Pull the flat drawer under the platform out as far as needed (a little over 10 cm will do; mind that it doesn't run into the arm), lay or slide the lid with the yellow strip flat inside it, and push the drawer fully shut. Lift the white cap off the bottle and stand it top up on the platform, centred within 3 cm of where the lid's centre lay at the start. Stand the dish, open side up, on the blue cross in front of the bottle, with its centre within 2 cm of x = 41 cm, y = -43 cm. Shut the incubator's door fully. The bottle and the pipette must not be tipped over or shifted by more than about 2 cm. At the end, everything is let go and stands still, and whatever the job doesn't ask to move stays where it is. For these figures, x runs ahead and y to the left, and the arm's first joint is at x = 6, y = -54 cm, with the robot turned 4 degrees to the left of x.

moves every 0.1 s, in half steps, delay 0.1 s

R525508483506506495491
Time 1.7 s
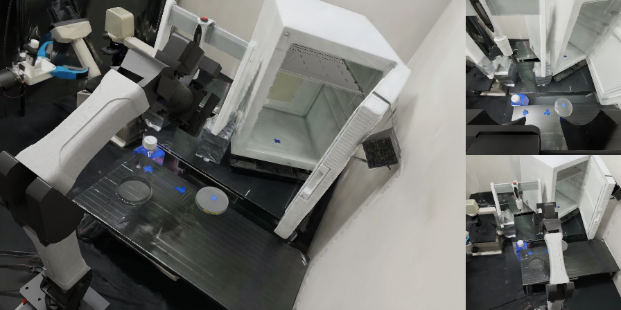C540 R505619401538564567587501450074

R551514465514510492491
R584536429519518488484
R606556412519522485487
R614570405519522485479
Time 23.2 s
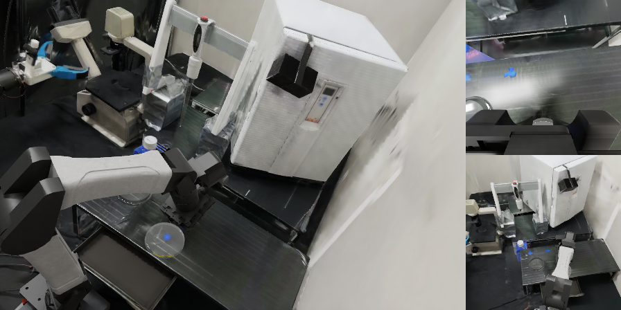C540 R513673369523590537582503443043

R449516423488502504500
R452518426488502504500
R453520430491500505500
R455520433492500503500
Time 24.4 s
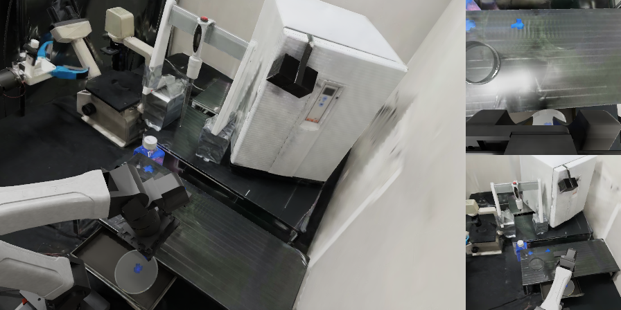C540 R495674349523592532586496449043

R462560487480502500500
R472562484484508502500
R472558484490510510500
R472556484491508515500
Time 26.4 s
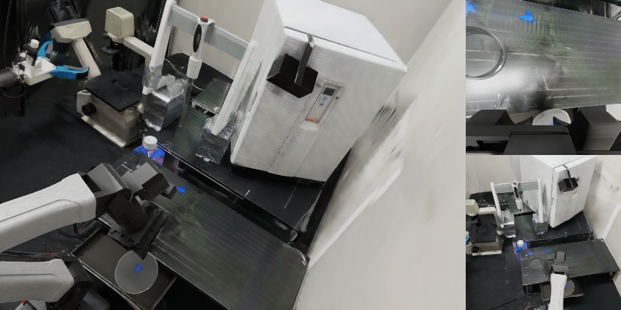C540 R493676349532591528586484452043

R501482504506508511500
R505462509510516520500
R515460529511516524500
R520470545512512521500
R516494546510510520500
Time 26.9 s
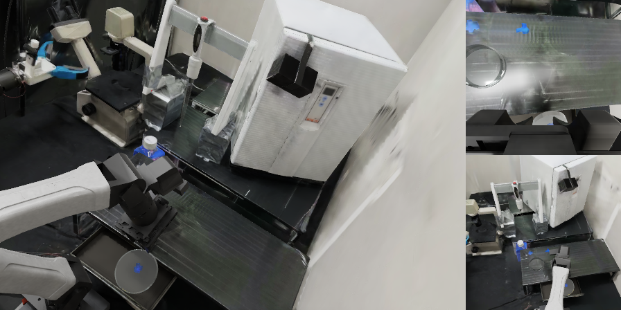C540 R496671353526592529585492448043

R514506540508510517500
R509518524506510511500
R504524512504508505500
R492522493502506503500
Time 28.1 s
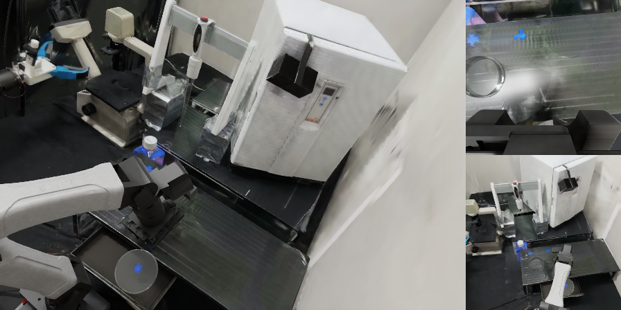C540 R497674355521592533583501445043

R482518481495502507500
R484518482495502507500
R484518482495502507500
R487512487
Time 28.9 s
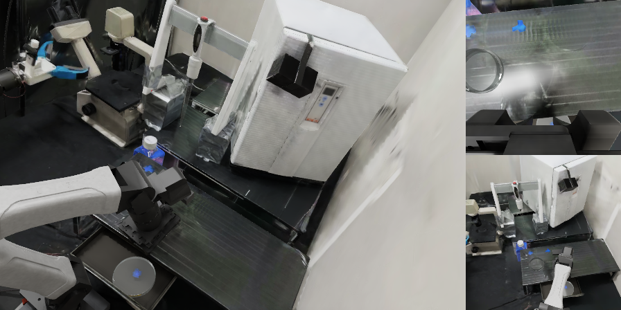C540 R495676353519593532583502444043

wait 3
R494482487498506501500
R490464475498510501500
R497464454498538507500
R511464446499562508500
R511474433496586514500
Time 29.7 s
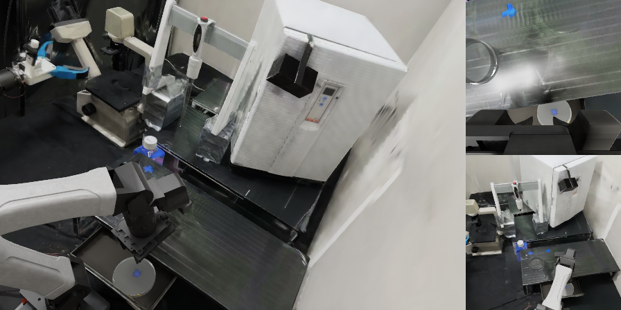C540 R491674345515596525575505434043

R508480425494598518500
R510484419492606519500
R512486415492608519500
R509486411489608519500
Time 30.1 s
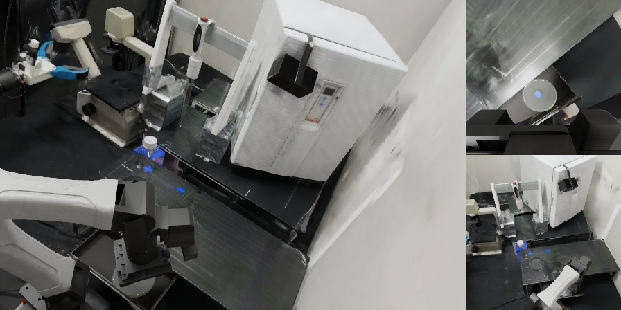C540 R489674332511598515530511405043

R509486411488606520500
R509490417488594517500
R511496423487584516500
R511518446489556509500
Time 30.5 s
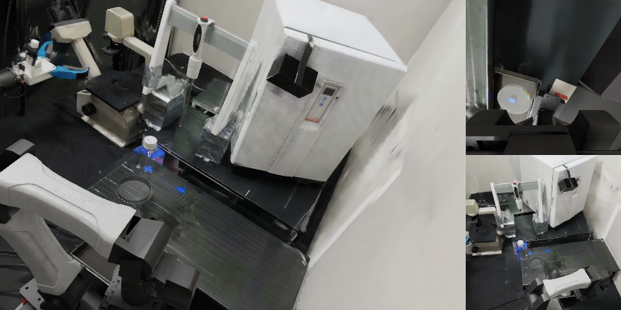C540 R488674318503600507473507404043

R513538465490536503500
R511546479491518502500
R500548490497512505500
R511528504495508504500
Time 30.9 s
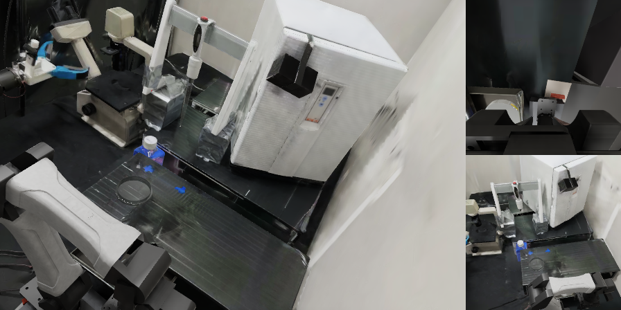C540 R488681313501600503455503411043

R518514519497506502500
R529504531496506501500
R534502540496506498500
R543500555501508492500
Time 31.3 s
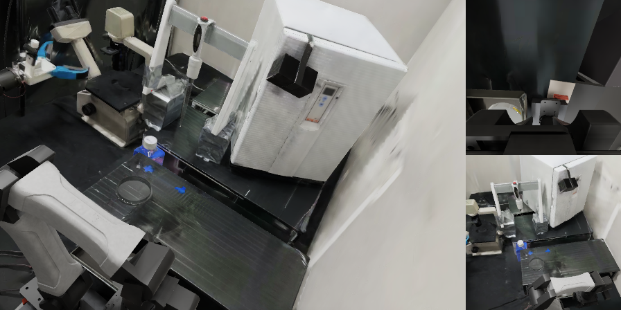C540 R490682317500600503456503410043

R553498568506510488500
R561494581514512486500
R564492592521512488500
R560488583523512490500
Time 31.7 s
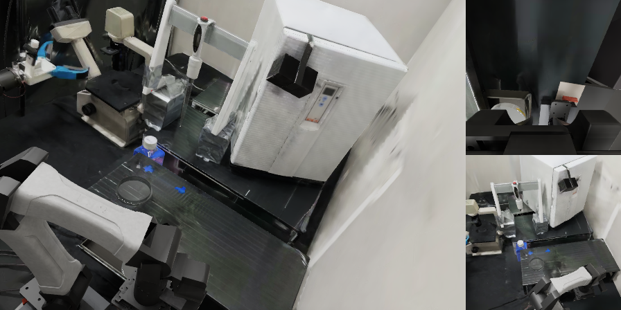C540 R494683326502600503457504410043

R557484572521512491500
R553482560517512492500
R551480559512508493500
R552480556511508491500
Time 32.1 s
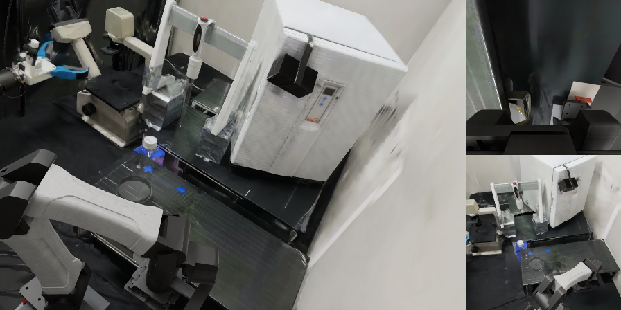C540 R498683334502600508455508411043

R550480554510508490500
R543480542510508490500
R539482530510506490500
R536482523507506489500
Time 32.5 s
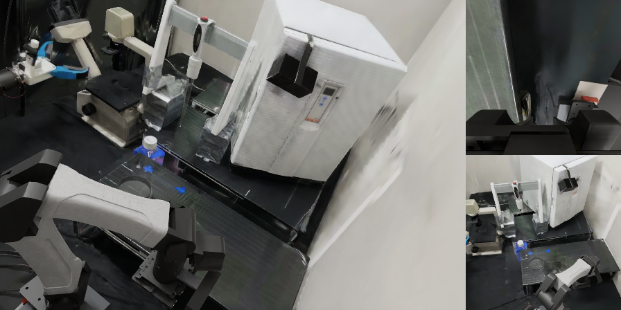C540 R501683339502600509454509412043

R536482523507504489500
R534482521507504489500
R534482521507502489500
R528486516505502491500
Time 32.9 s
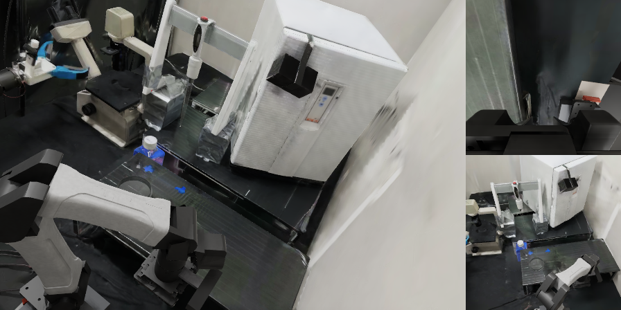C540 R502682340503599510453510412043

R519492511503502495500
R516492510505502493500
R516492510505502493500
R516494510505502493500
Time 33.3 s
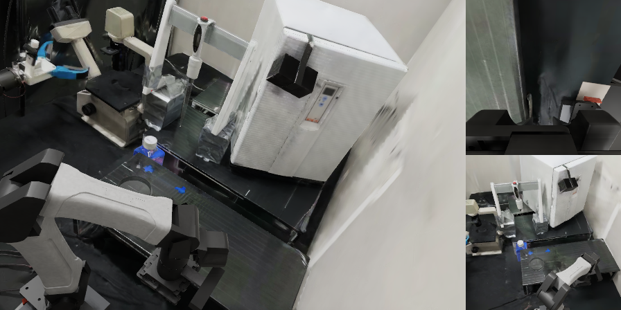C540 R503682340503599510454510412042

R516492510505502493500
R516492510505502493500
R516494510505502493500
R516494510505502493500
R515494509505502493500
R516492510505502493500
R516494510505502493500
R506474501505502493500
R495456491505502493500
R500438500498496491500
R503432513491486492500
R496442531483468495500
R487454541477454500500
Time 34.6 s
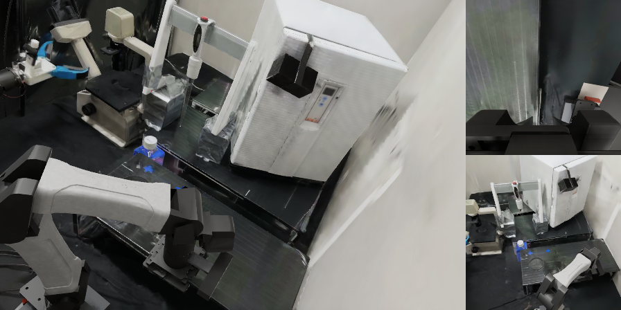C540 R506671344510599512459515410042

R468480543477440500500
R457498542479430493500
R448506541483422488500
R447508539485416484500
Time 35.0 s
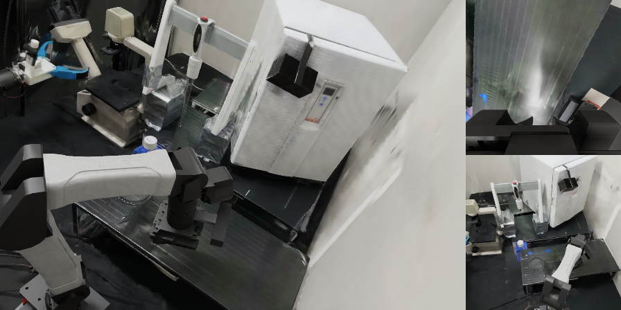C540 R502665358510599513491514401042

R452506540488414479500
R453504537490414477500
R457506536491414476505
R461504538492412473505
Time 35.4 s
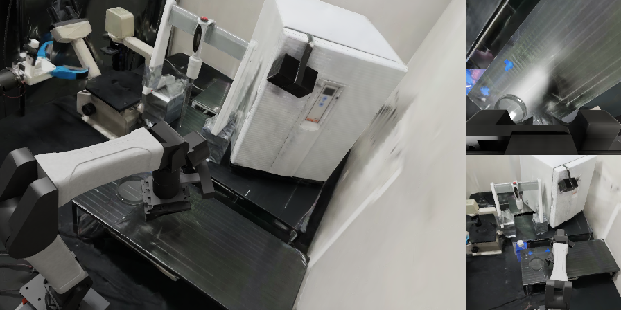C540 R492665372511597520537515408044

R464504538493412472500
R468504540493412472500
R477508536492420473500
R483512531492428473500
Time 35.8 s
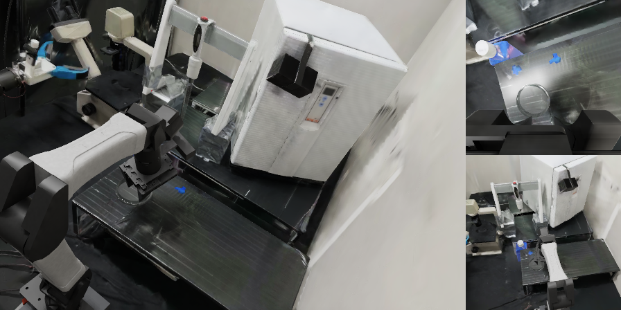C540 R483664384510594531576513436047

R494514515490444477500
R502512503488458479500
R514510492489474483500
R518510484489484486500
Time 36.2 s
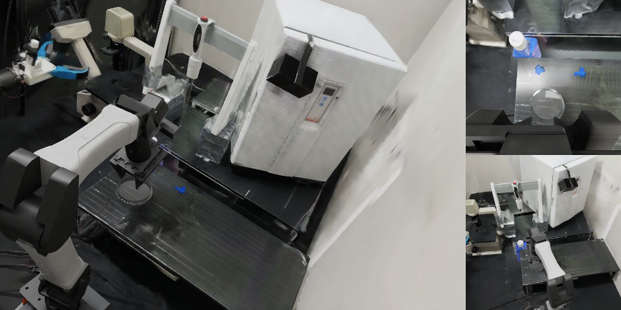C540 R478664391507593536591509459047

R520512480487492487500
R520512480489494489500
R518512478489496489500
R518512478489496489500
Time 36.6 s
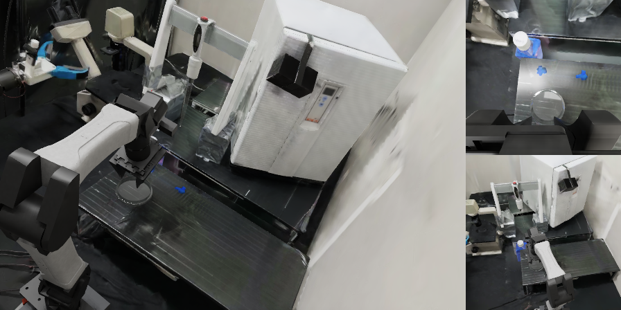C540 R479664391507593536592507463047

R515512480490496490500
R509512483489498493500
R505512483492500496500
R500510487494500499500
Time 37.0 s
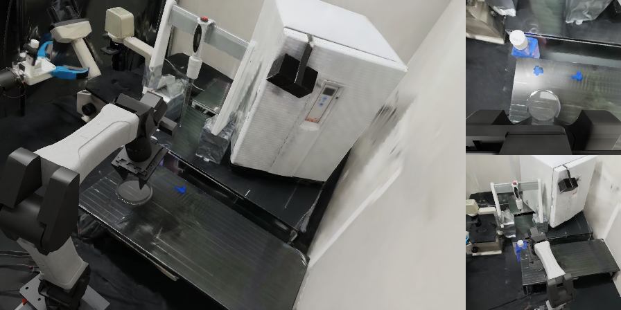C540 R481664390511593534593502464047

R498510491
R495510491
R495506494
R498502497
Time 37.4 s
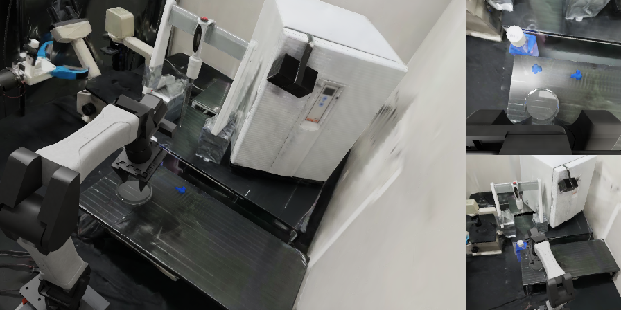C540 R481665389511594532593501464047

hold
hold
R501516517
R504530535501498502500
R505546532
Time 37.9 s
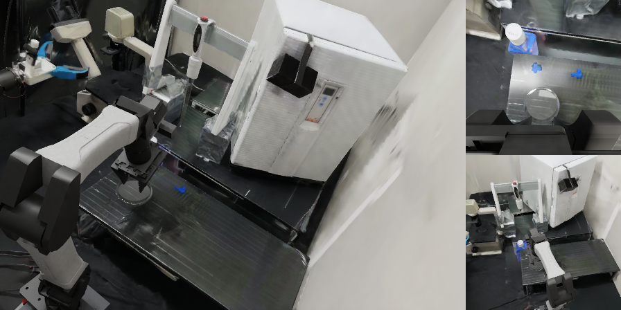C540 R481666390511594532593501464047

R501554517
R503536523498498501505
R507516545500498500505
R515502574503498500507
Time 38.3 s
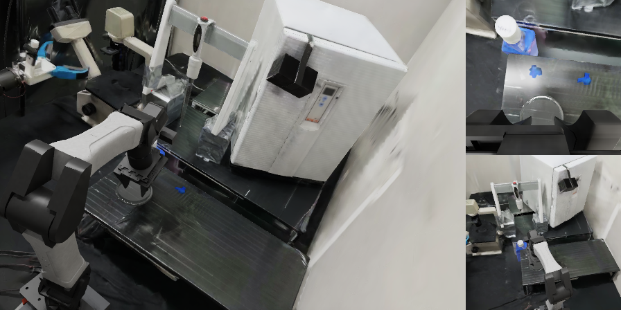C540 R482674392511595530593501464050

R523494601506498501500
R527494611507498499506
R525494613507498499505
R520496594507496499505
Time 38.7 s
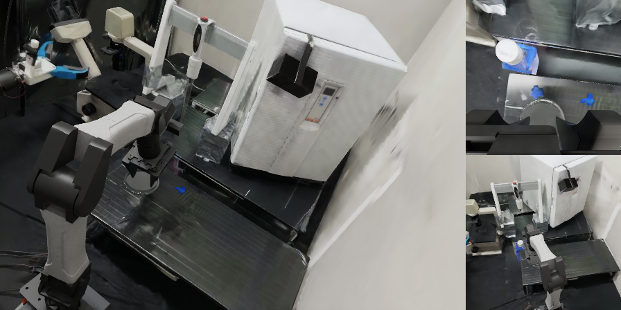C540 R486674407510595530594501465058

R515496577
R507496548
R503498533
R500498523
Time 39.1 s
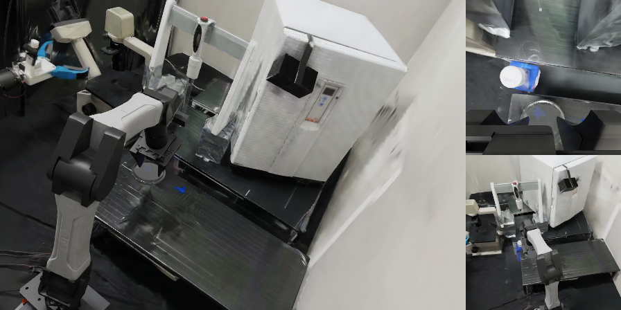C540 R488674414511595531594501465059

R500498520
R500498520
R500498520
R501498517
R500498513
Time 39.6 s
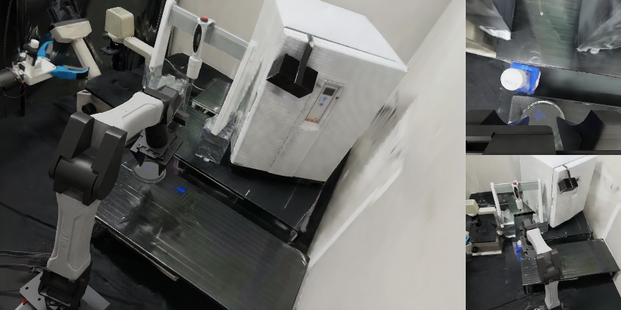C540 R488674415511594531594501466060

R501498507
R499498506
R500498503
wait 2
R500478503
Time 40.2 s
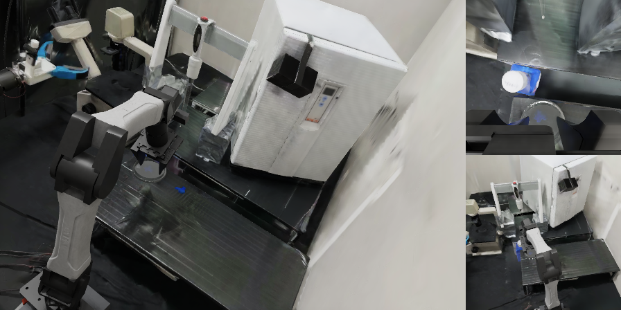C540 R488674416511594531594501466060

R500458503
R490446520512496496500
R482448539525494490500
R469456560539490488505
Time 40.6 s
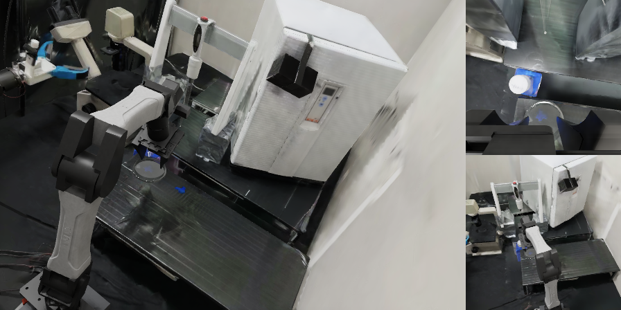C540 R488670420511593535595501468060

R464454567549488484505
R467462539539490488500
R476474511527494492500
R492486493513500494500
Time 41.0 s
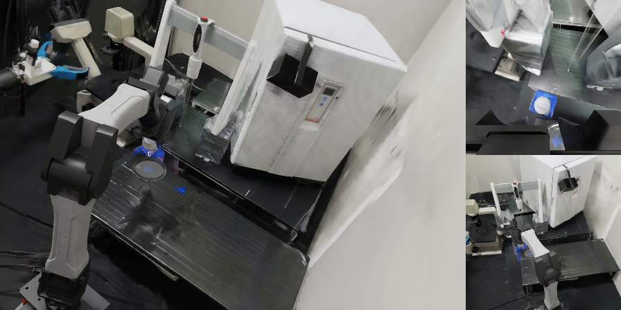C540 R482665435512580559597502477064

R500490480
R503490475
R503486478
R503486478
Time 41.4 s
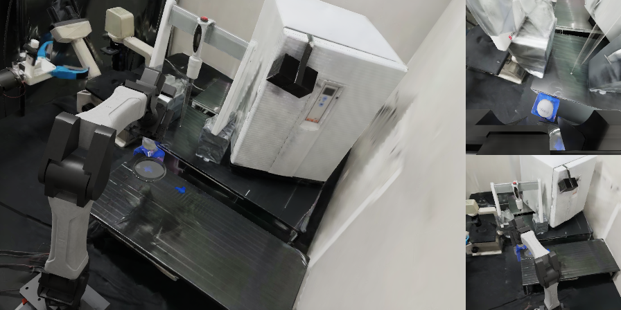C540 R481665436512578562597502478064

R503486478
R504486482
R504492489
R502502493
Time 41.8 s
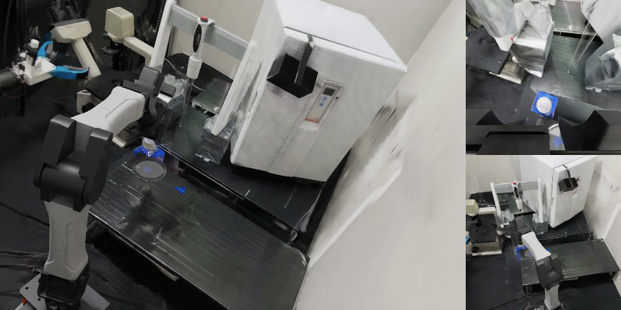C540 R481663434514577563597502477064

R502508496
R500506497
hold
hold
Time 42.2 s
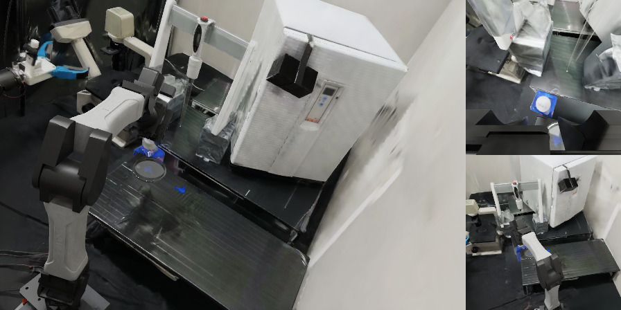C540 R481663433514577562597501477064

R506512521
R512524541
R514536550
R514544553
R509538541
R506532531
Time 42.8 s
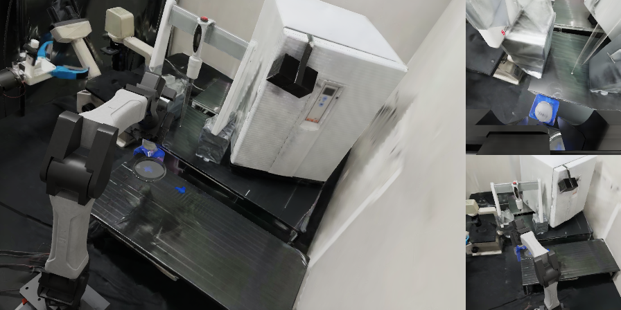C540 R482669438514578562597501477064

R506524521500500500489
R503526510496500501489
R502528506494500502500
R502528506494500502500
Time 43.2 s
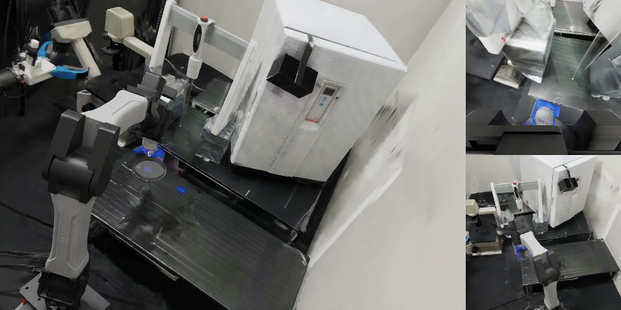C540 R482669440514575564597501477052

R502528506494500502500
R502528506494500502500
R502522506
R502510506498500501473
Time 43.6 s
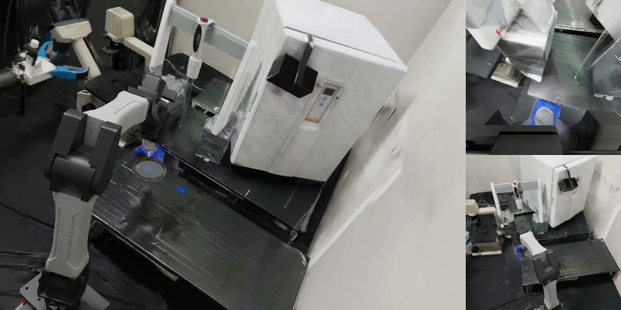C540 R482672440514577562597501477054

R502498503500500500473
R501494504503500500487
R501494504503500500491
R501494504503500500491
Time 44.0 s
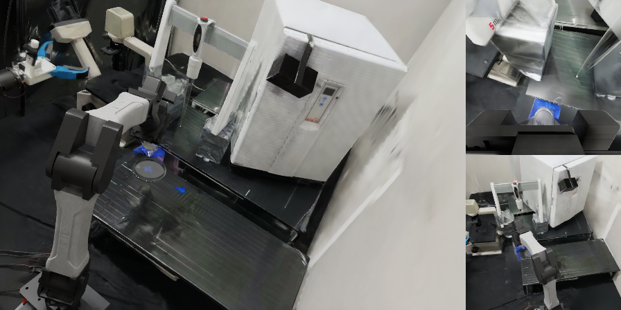C540 R483673440515578561597500476037

R501494504502500499491
R502496503
R502496503
R501494504
R500494503
R500496503
R500496503
R500496503
R500496503
R500496503
R500496503
R500496503
R500496503
R500496503
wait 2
R498474501
R498450501
R508438497
R513440490501502502490
R540472461498510501490
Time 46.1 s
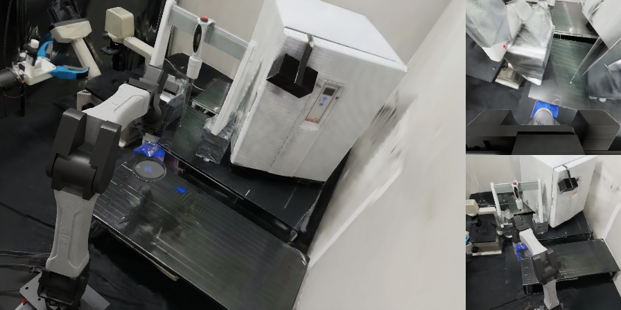C540 R483664442515576563597501476037

R568500431496518501490
R595516400494524502490
R604518380496526501490
R606516376497526500490
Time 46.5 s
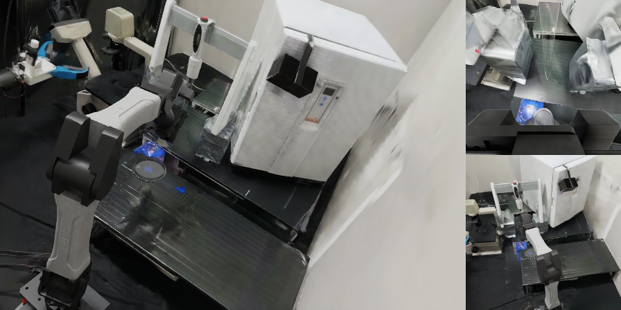C540 R496663434521577561594501465037

R602518374496524501490
R599524377496524501490
R597528378497522502490
R585528385495520504490
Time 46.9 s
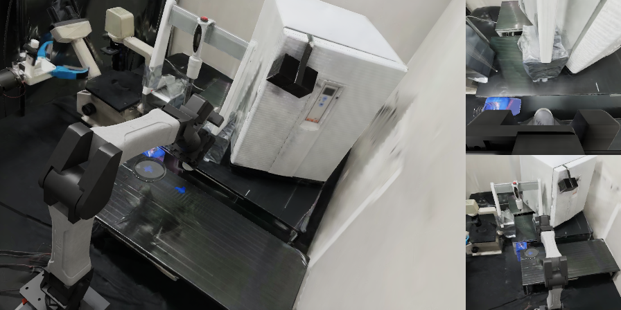C540 R517665416533576556586501449037

R576526392495518504490
R553526415497512502490
R532528431497506502490
R509536450
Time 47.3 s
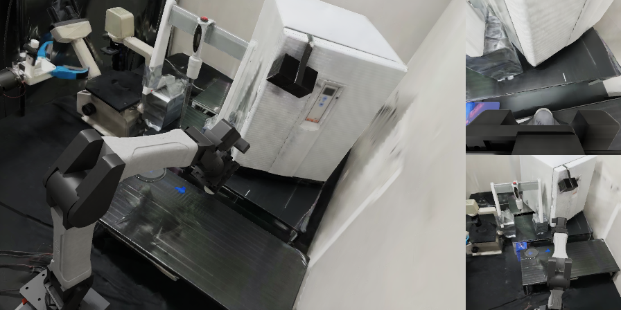C540 R534668402540576551578501437037

R498540461495496504490
R487540470497496505490
R483538475497496505490
R481532476497498505490
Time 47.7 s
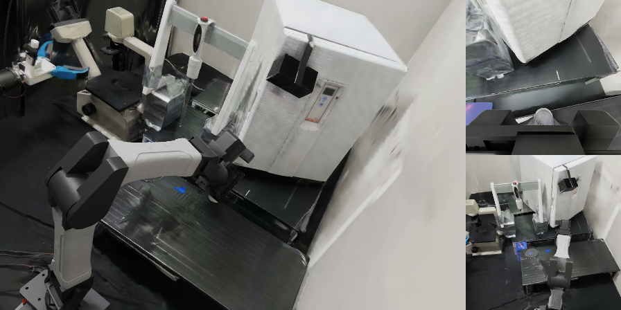C540 R537671399541576551578501437037

R480524478497498505490
R481520476494498505490
R481518476495498504490
R481518476495500504490
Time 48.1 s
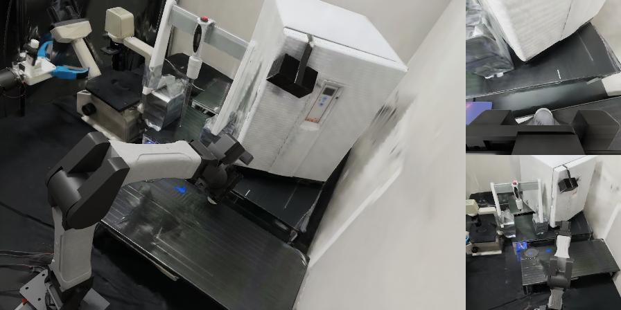C540 R536673399540576552578501438037

R481518476497500505490
R485510481
R490502487
R494502492
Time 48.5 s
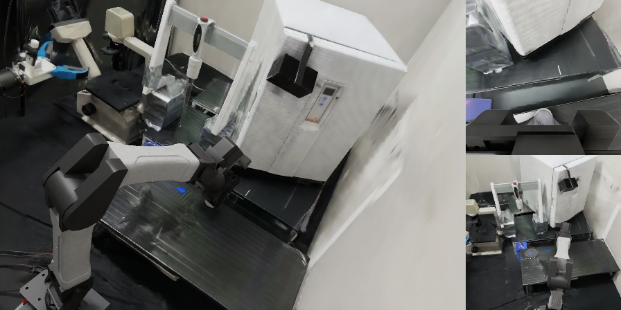C540 R535675397539577551578501438037

R495502497
R498502497
hold
hold
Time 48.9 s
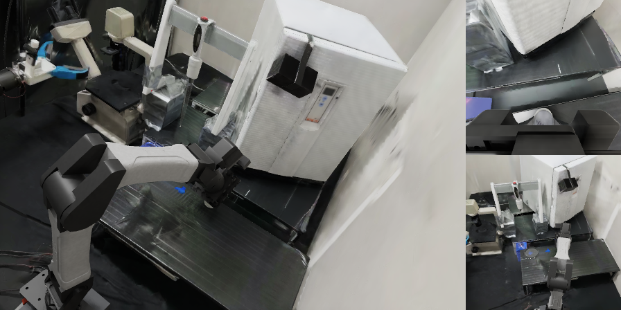C540 R535675396539577551579501438037

hold
hold
R499502498498500501519
R499502498498500501519
R500502500498500501513
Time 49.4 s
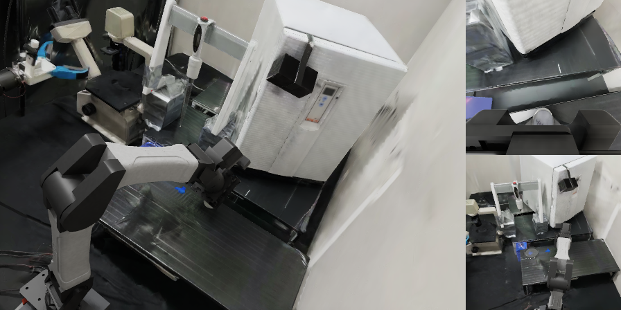C540 R534675396538577551579502439049

R504502499
R504502502
R504502502
R504502502
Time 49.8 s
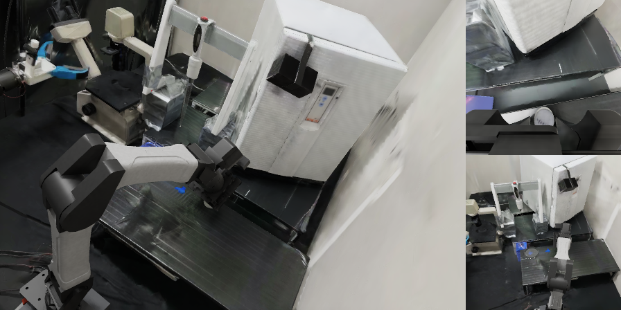C540 R534674396537577551579502439055

hold
R499478496
R495456491
R488430481
R487402477505500491500
R483382472512500486509
